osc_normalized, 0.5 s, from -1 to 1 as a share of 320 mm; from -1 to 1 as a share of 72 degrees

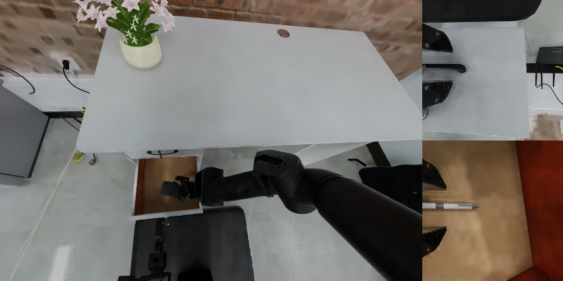R 249 75 -416, 29 42 -86, 94 -29 17, 25. L 90 135 -370, 93 0 -38, 38 0 93, 9. Camera 146 5 413, 38 -15 -91, -9 -99 12

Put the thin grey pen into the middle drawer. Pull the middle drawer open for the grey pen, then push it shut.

[-0.002, -0.004, 0.046, 0.000, 0.000, 0.000, 0.37, 0.000, 0.000, 0.000, 0.000, 0.000, 0.000, 1.00]
